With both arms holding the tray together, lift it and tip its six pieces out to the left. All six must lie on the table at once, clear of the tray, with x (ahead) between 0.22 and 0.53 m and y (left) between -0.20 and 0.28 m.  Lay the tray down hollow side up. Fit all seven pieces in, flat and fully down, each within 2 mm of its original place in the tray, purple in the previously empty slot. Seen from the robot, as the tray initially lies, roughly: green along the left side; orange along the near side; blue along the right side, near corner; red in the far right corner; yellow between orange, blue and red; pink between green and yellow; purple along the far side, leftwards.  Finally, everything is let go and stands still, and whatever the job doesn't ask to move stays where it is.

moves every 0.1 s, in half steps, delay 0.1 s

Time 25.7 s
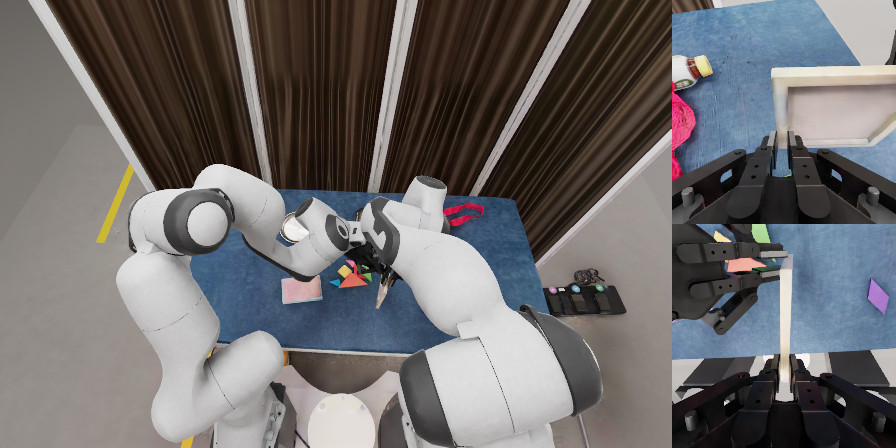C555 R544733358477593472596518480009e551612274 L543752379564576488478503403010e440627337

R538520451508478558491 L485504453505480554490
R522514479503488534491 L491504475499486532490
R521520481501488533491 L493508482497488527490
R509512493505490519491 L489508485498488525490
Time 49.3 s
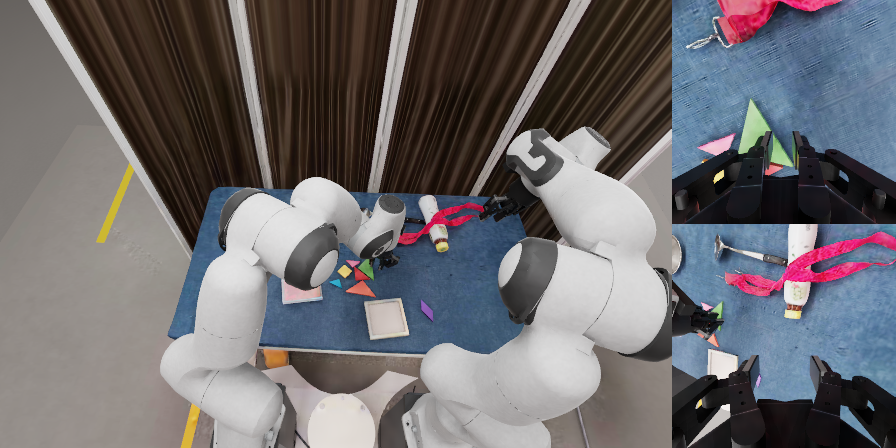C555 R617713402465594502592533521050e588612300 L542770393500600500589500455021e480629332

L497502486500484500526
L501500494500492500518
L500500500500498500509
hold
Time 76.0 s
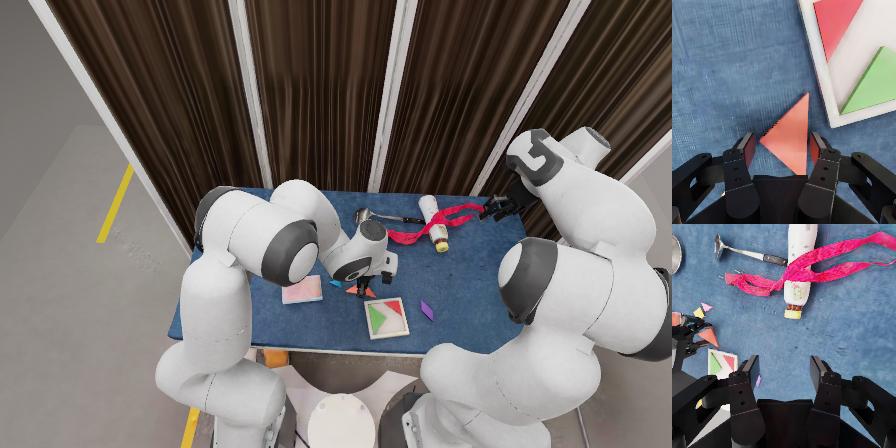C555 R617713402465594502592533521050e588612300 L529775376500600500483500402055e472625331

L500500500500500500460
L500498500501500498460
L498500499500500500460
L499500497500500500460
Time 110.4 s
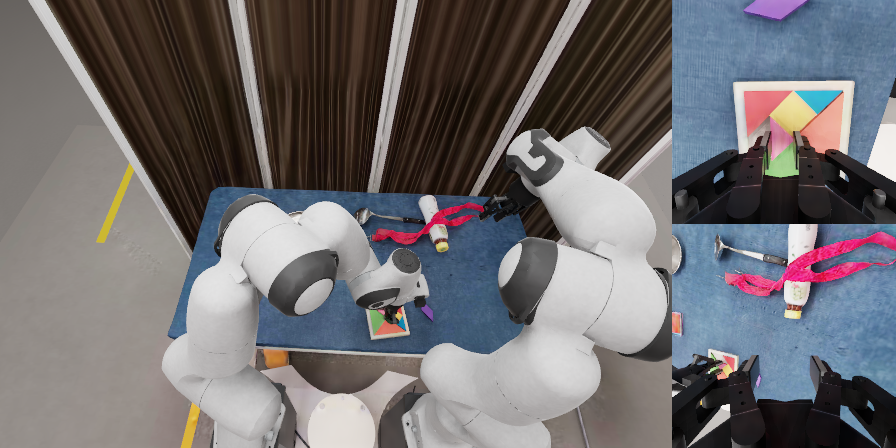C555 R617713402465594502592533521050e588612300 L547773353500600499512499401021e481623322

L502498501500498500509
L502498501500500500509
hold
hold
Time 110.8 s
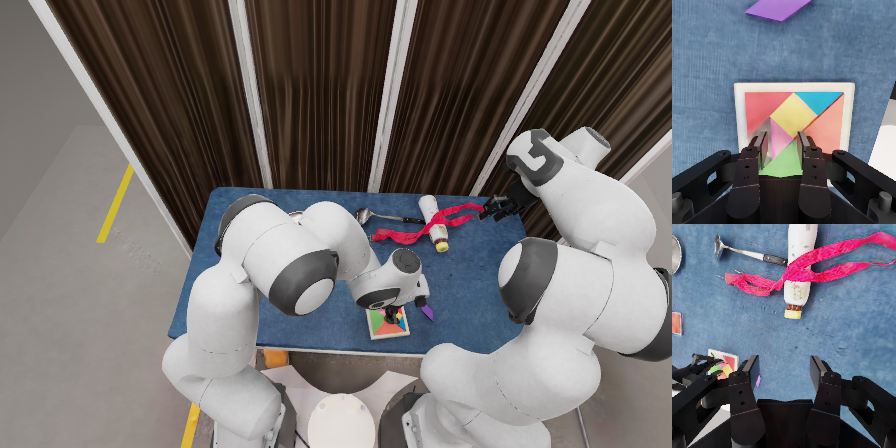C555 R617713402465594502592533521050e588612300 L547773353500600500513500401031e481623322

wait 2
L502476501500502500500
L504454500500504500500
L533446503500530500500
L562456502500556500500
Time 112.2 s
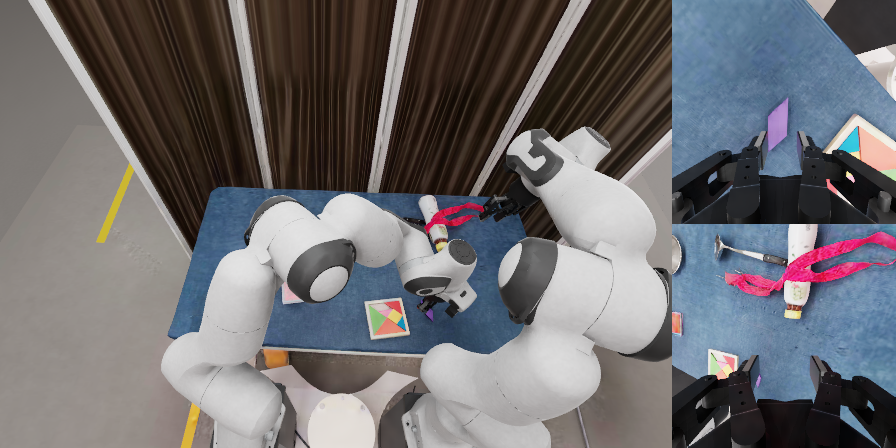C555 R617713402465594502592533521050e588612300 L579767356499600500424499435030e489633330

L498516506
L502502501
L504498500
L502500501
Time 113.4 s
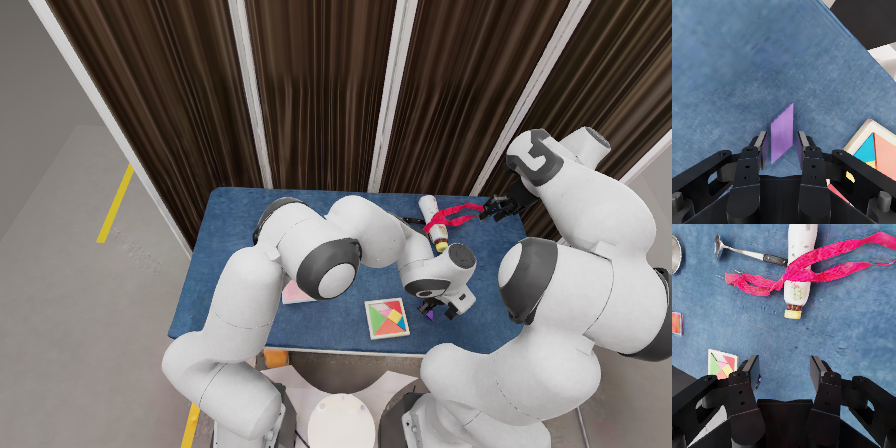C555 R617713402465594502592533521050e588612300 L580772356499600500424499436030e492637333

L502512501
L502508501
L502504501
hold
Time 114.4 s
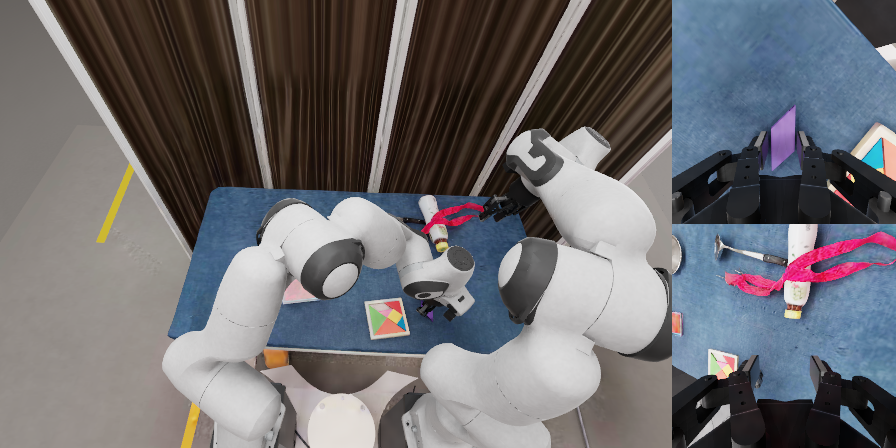C555 R617713402465594502592533521050e588612300 L580775357499600500423500436028e493638334

L498498499500500500473
L498498499498500499478
L499498497498500499478
L499498497500500500478
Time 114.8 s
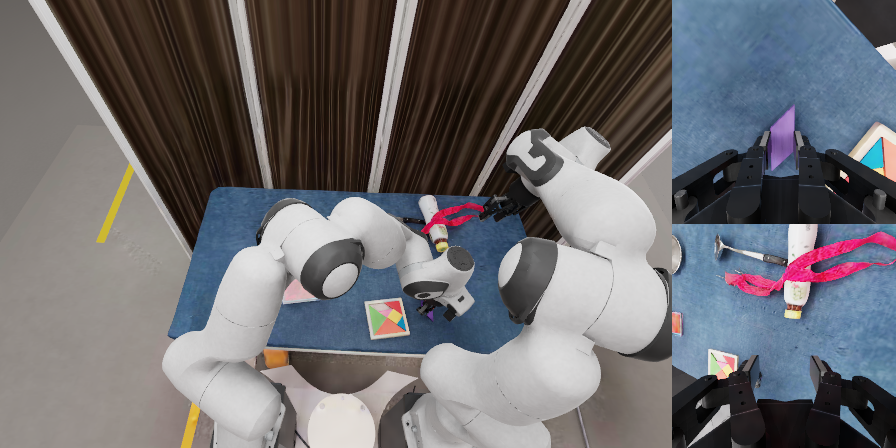C555 R617713402465594502592533521050e588612300 L580775357500600500423500436022e493638333

L500478500
L500460500
L471442501500480500490
L445440501498460499490
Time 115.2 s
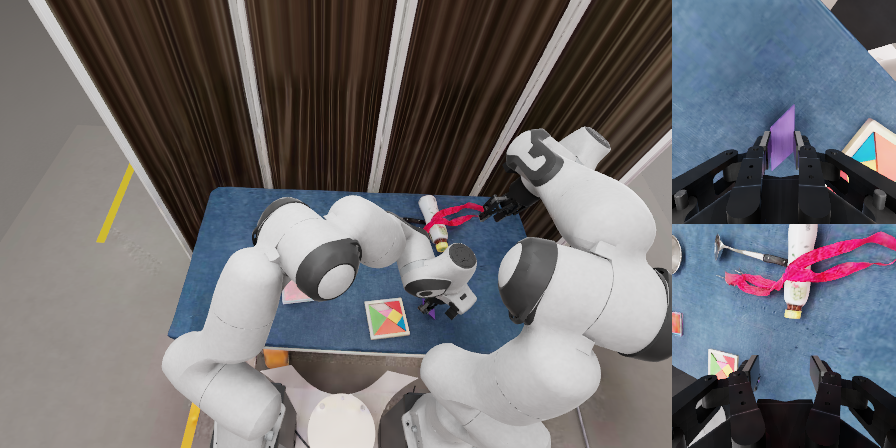C555 R617713402465594502592533521050e588612300 L580769357500600500425500433022e490634331

L422464504498448499490
L420488503498444499490
L421506501500442500490
L423504502500440500490
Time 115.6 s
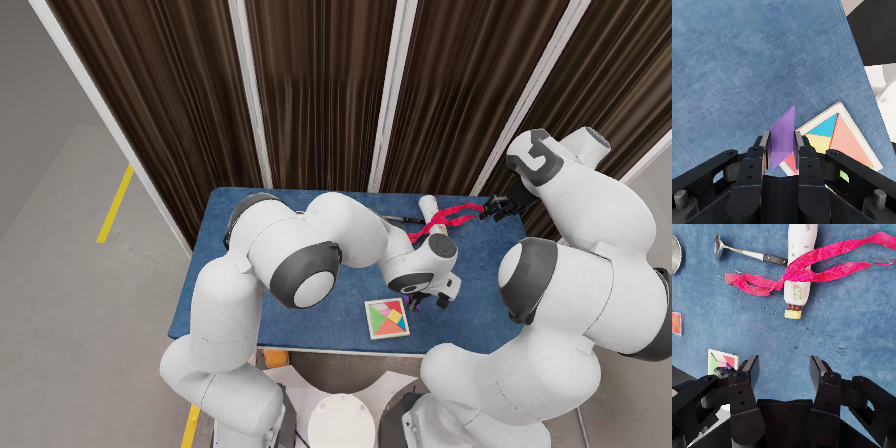C555 R617713402465594502592533521050e588612300 L566763358500600500452499412022e483625325

L422500504500440500490
L420504503501442498490
L436522503501454498490
L452536499500464500490
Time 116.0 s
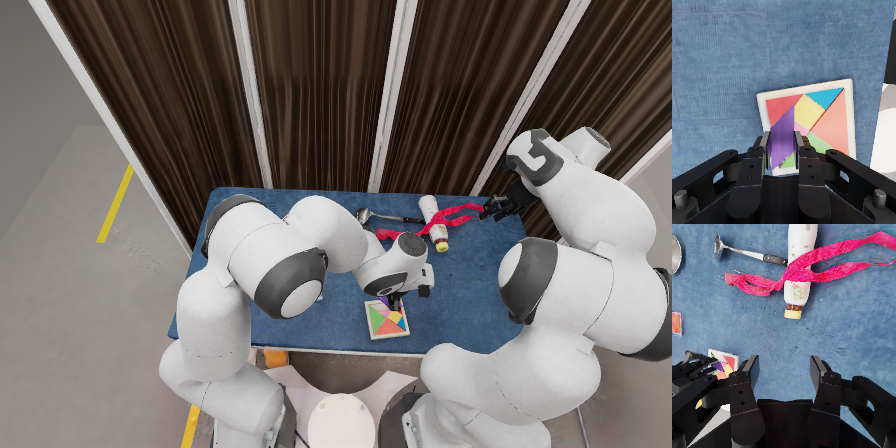C555 R617713402465594502592533521050e588612300 L547764359500600500500500400022e477620320

L483540499500482500490
L497536501
L504518502
L501506503
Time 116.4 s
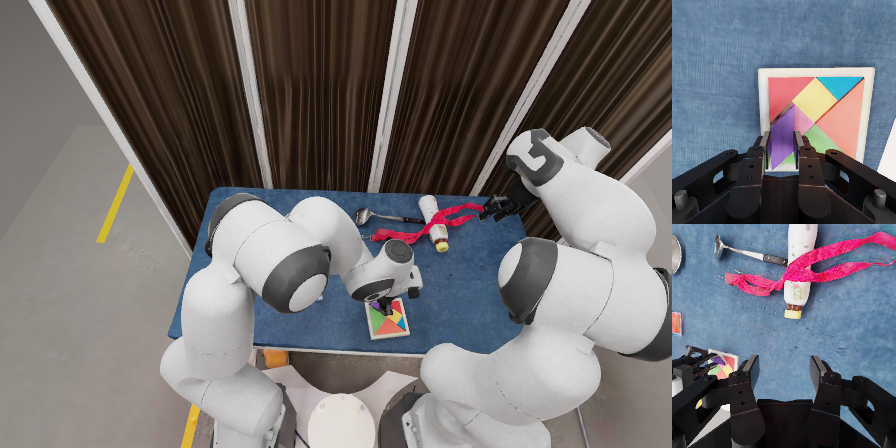C555 R617713402465594502592533521050e588612300 L543771358500600500512500401022e478621322

L502498505
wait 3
L502502501
L502504501
L502506501
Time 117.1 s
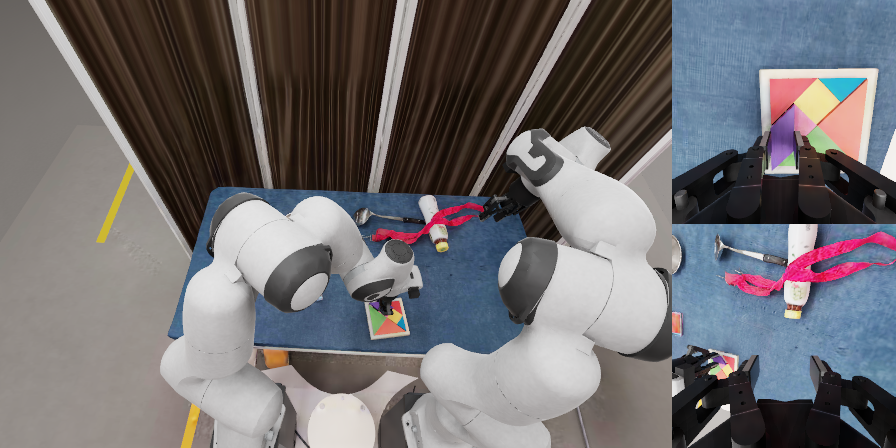C555 R617713402465594502592533521050e588612300 L543771359500600500512500401022e478622322

L499506502
L500506500
L502506501
L503504499
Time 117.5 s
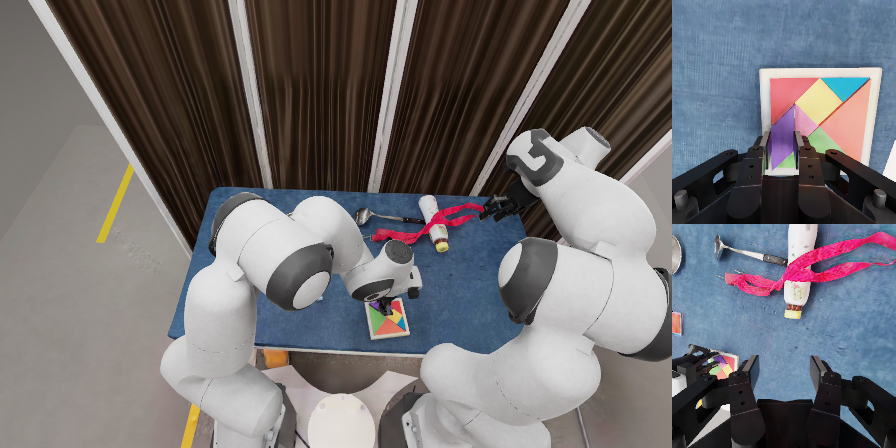C555 R617713402465594502592533521050e588612300 L543772359500600500512500401022e479622323

hold
hold
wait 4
L500500500500498500514
L500498500500498500509
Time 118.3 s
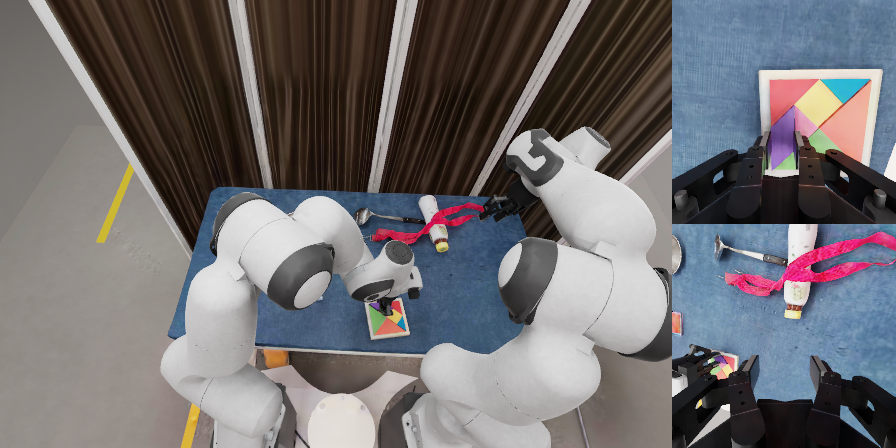C555 R617713402465594502592533521050e588612300 L543773359500600500512500401022e479623323

L500498500500500500509
hold
hold
hold
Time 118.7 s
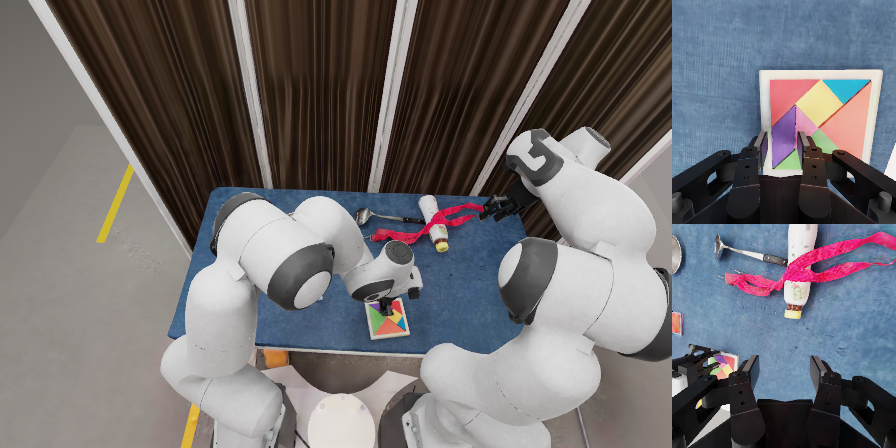C555 R617713402465594502592533521050e588612300 L543773359500600500513500401031e479622323

L495486496
L492472494
L467472475
L444484457
L438498447
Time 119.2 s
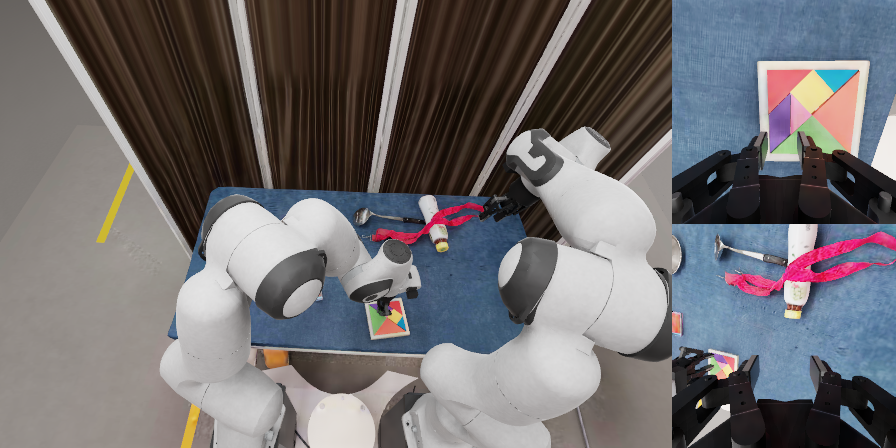C555 R617713402465594502592533521050e588612300 L539768356499600500513500401031e476619318

L448498458
L469498476500500500519
L481500483500500500519
L494500493498500499516
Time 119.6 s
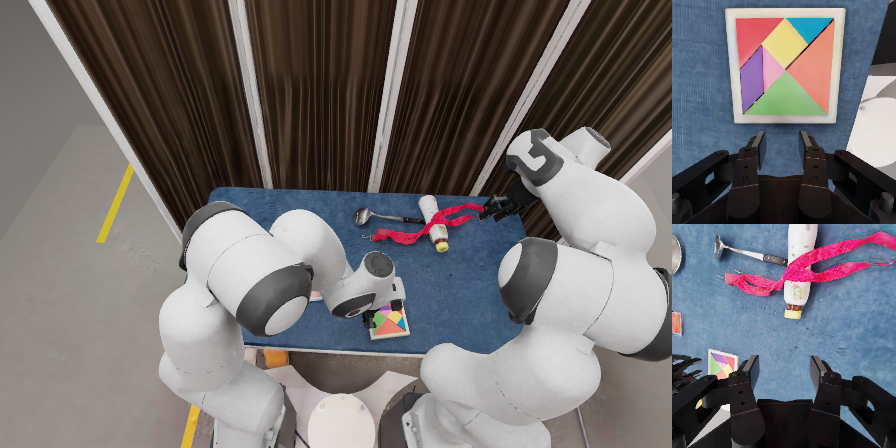C555 R617713402465594502592533521050e588612300 L529768348499600500513500401038e472615312

L497500497499500497508
hold
hold
hold
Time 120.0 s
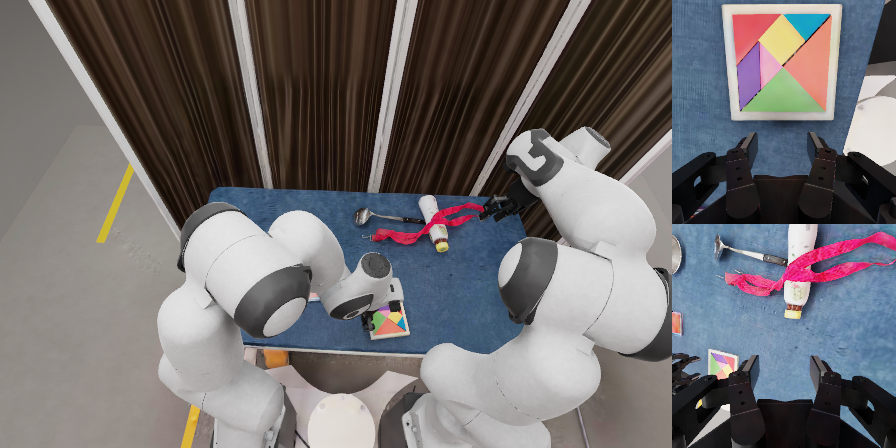C555 R617713402465594502592533521050e588612300 L529768348500600500512500401050e471615311

hold
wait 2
L513502510501500498460
L525502517502500496460
L549508532502500490460
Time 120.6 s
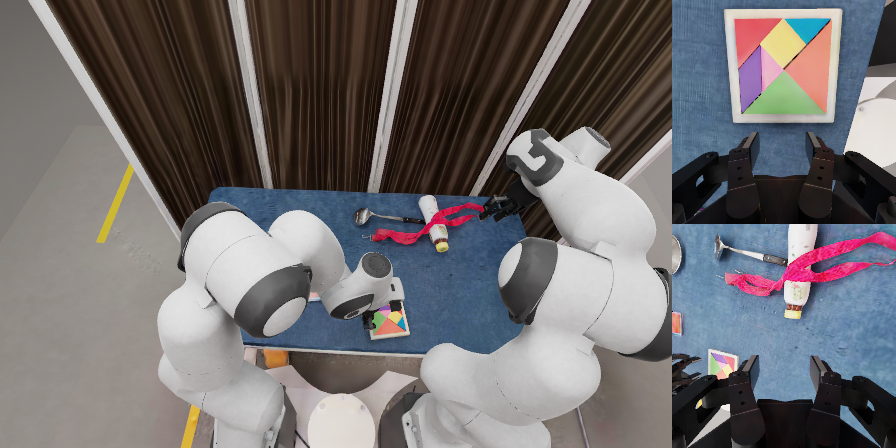C555 R617713402465594502592533521050e588612300 L530768349501600500512500401042e472615312

L561514541502500486462
L561516541502500486471
L550514536500500489480
L534510523501500494489
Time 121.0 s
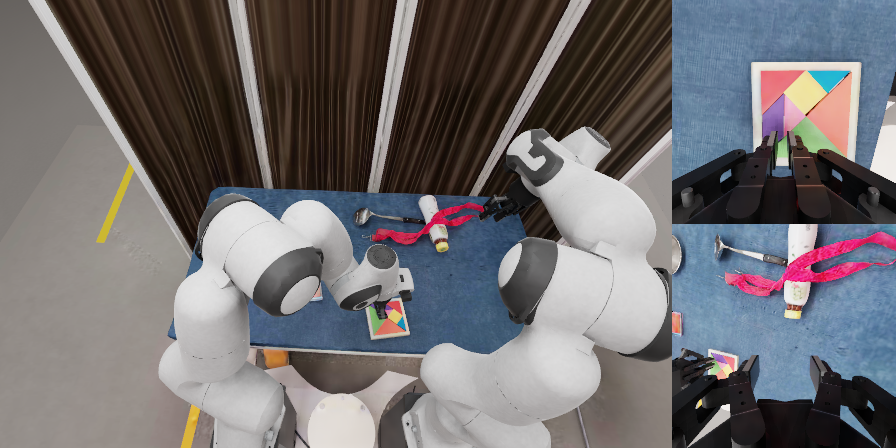C555 R617713402465594502592533521050e588612300 L542770357511599501513500401007e475620320

L520512515500500496500
L507514505
L504514502
L500510500
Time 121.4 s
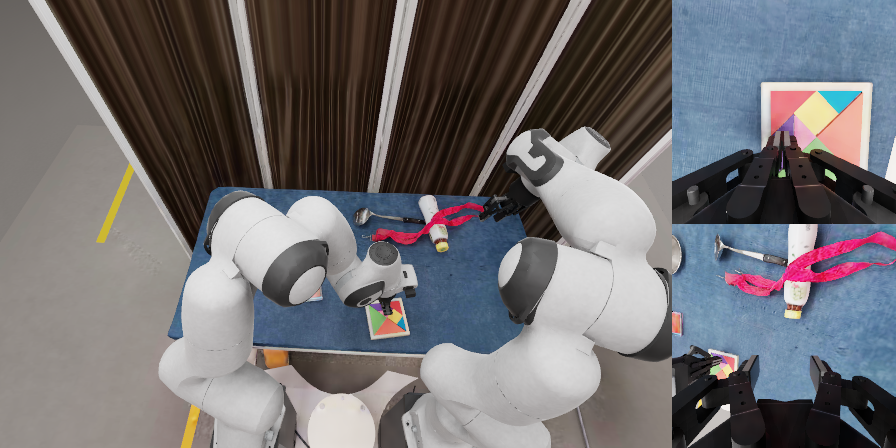C555 R617713402465594502592533521050e588612300 L546772359514599501513499401001e477622324

L502508501
L499504502
hold
hold
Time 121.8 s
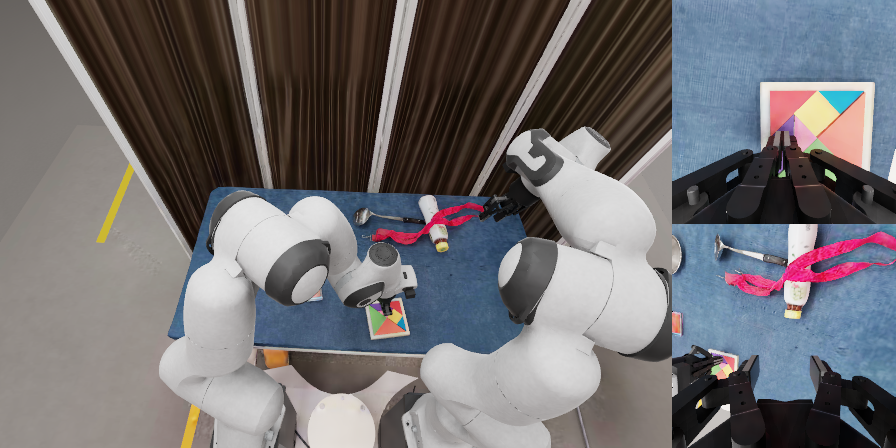C555 R617713402465594502592533521050e588612300 L546773359514599501513500401001e478623325

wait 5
L498502499
hold
L496502500
L496502500
L496502500
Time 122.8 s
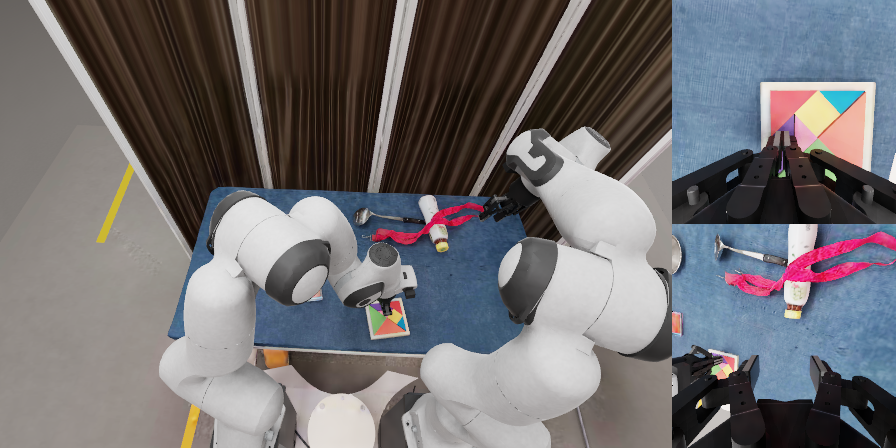C555 R617713402465594502592533521050e588612300 L546773359514599502513500401001e478623325

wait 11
L496502500
L496502500
L495502502
L495502502
L495502502
L496502500
L496502500
L496502500
L496502500
L496502500
L496502500
L496502500
L496502500
L496502500
L496502498
hold
hold
L493486497
L488472493499500502499
L460470472500500511499
L440476453499500517499
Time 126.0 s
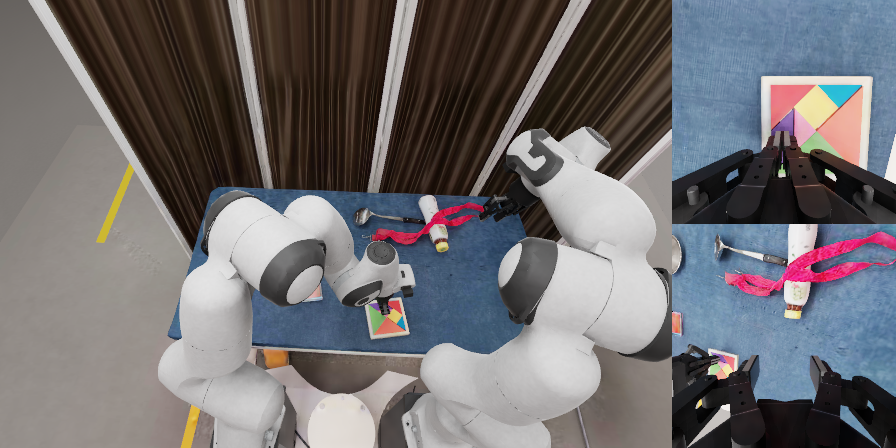C555 R617713402465594502592533521050e588612300 L543771359512599501513500401001e476621323

L438486446498500514499
L448490458500500511499
L463494474499500508540
L477494482499500506540
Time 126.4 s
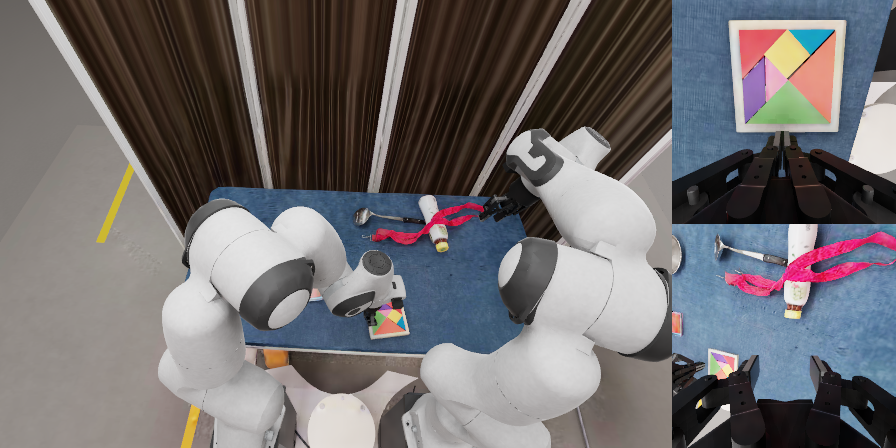C555 R617713402465594502592533521050e588612300 L531769349502600500512500401003e472616314

L494494493501498503540
L499494497502498501538
L503494499500500500529
L502494501500500500521
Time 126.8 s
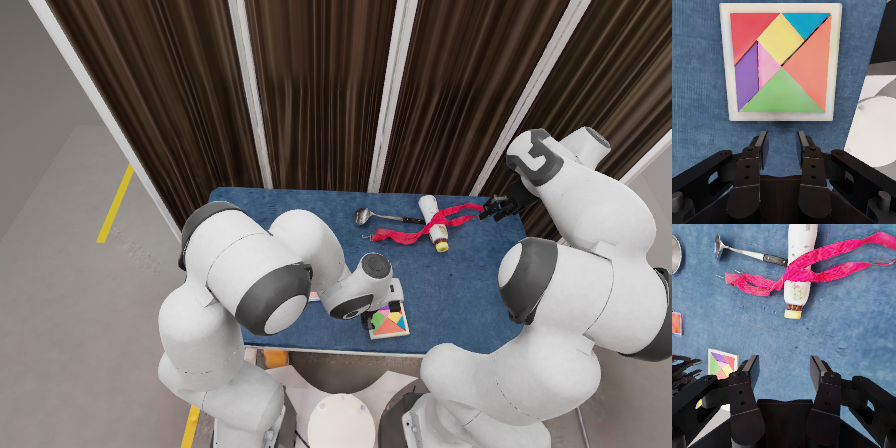C555 R617713402465594502592533521050e588612300 L529769348500600500513500401033e471615312

L502494501500500500513
L503494499
L501496498
hold
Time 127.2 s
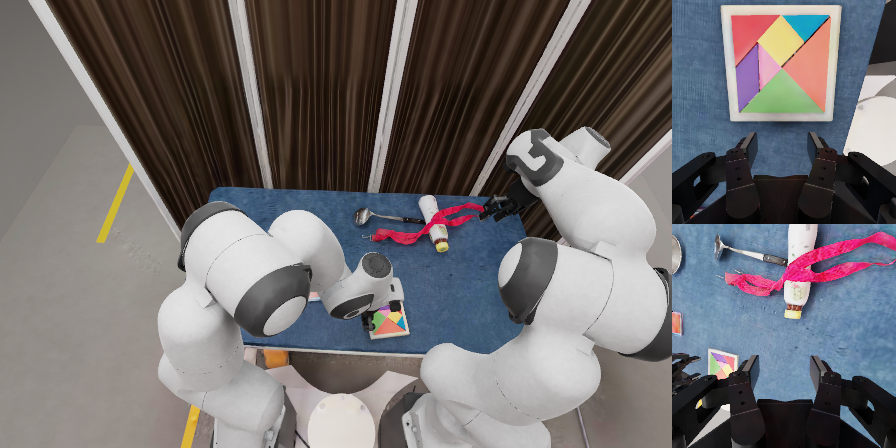C555 R617713402465594502592533521050e588612300 L529768348500600500513500401050e471615312

hold
hold
hold
hold
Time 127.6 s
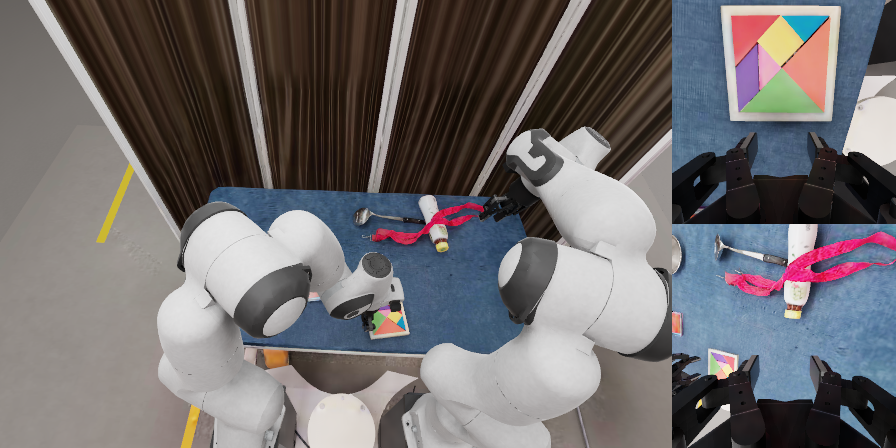C555 R617713402465594502592533521050e588612300 L529768348500600500513500401050e471615311

hold
hold
hold
hold
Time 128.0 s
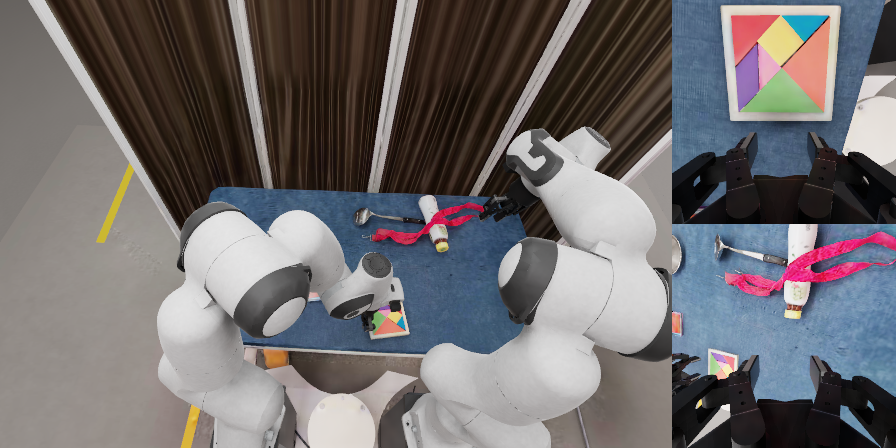C555 R617713402465594502592533521050e588612300 L529768348500600500513500401050e471615311

hold
hold
hold
hold
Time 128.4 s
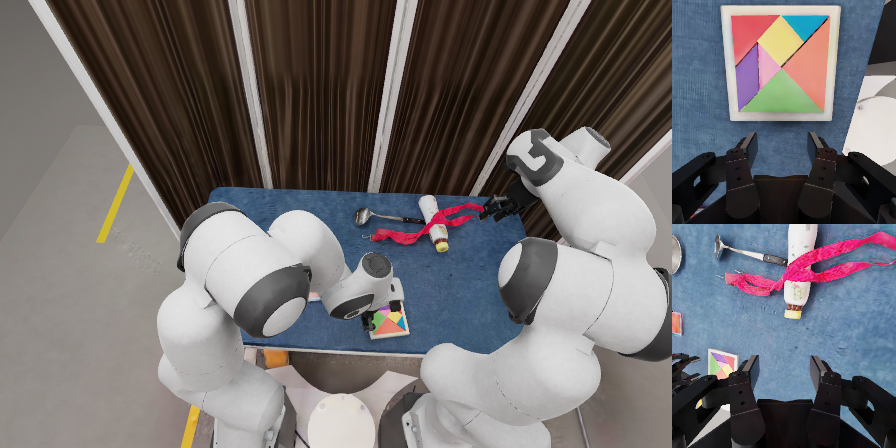C555 R617713402465594502592533521050e588612300 L529768348500600500513500401050e471615311

done
